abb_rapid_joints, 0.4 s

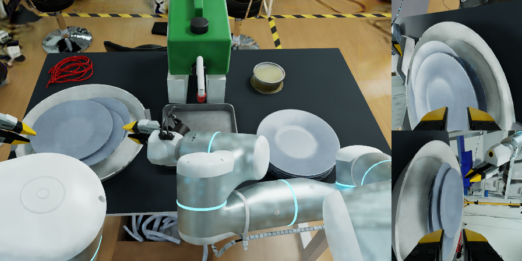R joints -23 51 -78 123 -7 135 -125, 642 204 120, 36 87 -34, 14 31 94, 25. L joints 105 98 46 102 23 40 117, 641 490 103, 25 -62 -75, -29 69 -67, 24. Camera 57 38 845, 63 -2 -78, -2 -100 1
T_ROB_R: MoveAbsJ [-23.1,51.1,-77.8,123.2,-6.9,134.9,-124.9], vmax, fine, tool0;
T_ROB_R: g_MoveTo 24.6;
T_ROB_L: MoveAbsJ [104.8,97.7,45.6,102.4,23.0,39.7,116.8], vmax, fine, tool0;
T_ROB_L: g_MoveTo 24.1;

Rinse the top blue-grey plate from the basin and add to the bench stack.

T_ROB_R: MoveAbsJ [-19.6,49.4,-80.0,121.6,-6.1,136.5,-124.5], vmax, fine, tool0;
T_ROB_R: g_MoveTo 24.0;
T_ROB_L: MoveAbsJ [106.8,96.3,46.2,102.0,23.9,40.6,115.1], vmax, fine, tool0;
T_ROB_L: g_MoveTo 24.4;
